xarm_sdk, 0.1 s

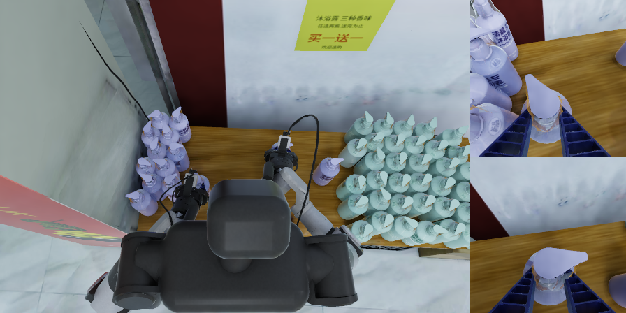R 457 -194 197, 77 -14 -63, -18 -98 1, 34. L 317 137 196, 76 -17 -63, -22 -97 -1, 33. Camera -40 3 1474, 34 -1 -94, -1 -100 0
right.set_servo_cartesian([456.9, -193.5, 197.2, 179.0, -51.3, -9.4])
right.set_gripper_position(281)
left.set_servo_cartesian([317.5, 136.9, 196.3, -179.1, -51.1, -13.6])
left.set_gripper_position(274)

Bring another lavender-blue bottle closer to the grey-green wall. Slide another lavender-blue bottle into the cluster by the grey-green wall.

right.set_servo_cartesian([452.5, -158.8, 202.4, 180.0, -52.1, -4.2])
right.set_gripper_position(0)
left.set_servo_cartesian([303.2, 145.8, 203.2, -179.8, -52.1, -11.6])
left.set_gripper_position(0)
